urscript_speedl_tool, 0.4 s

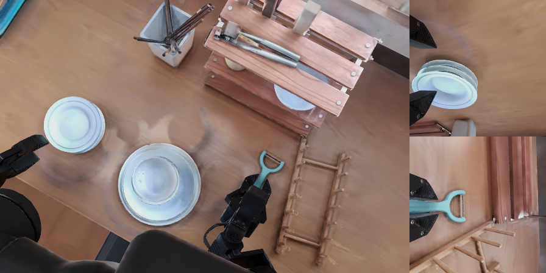R 134 1254 85, 37 70 61, 85 0 -52, 20. L -391 1191 161, 52 71 48, 52 -70 48, 63. Camera 1275, 0 99 16, 100 0 0

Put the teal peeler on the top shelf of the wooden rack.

speedl(in_tool([0.080, 0.000, -0.080, 0.00, 0.01, 0.00]), a=5) # right
rq_move(255) # right
speedl(in_tool([0.000, 0.000, 0.000, 0.00, 0.00, 0.00]), a=5) # left
rq_move(98) # left
